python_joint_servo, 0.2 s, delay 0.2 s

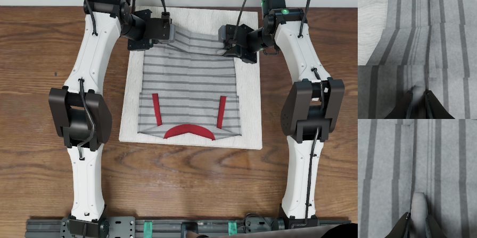R joints 4 142 127 -64 -41 -84, 514 -111 107, 11 65 -75, 99 -3 13, 14. L joints -9 135 132 -67 29 85, 514 94 172, 23 -52 -82, -95 6 -31, 13. Camera 23 38 904, 33 -1 -95, 0 -100 1
right.servo_j([0.067, 2.479, 2.216, -1.110, -0.711, -1.460])
right.gripper.move(0.014)
left.servo_j([-0.163, 2.364, 2.311, -1.167, 0.511, 1.491])
left.gripper.move(0.013)

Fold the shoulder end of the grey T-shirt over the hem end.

right.servo_j([0.067, 2.408, 2.268, -1.207, -0.682, -1.429])
right.gripper.move(0.000)
left.gripper.move(0.000)
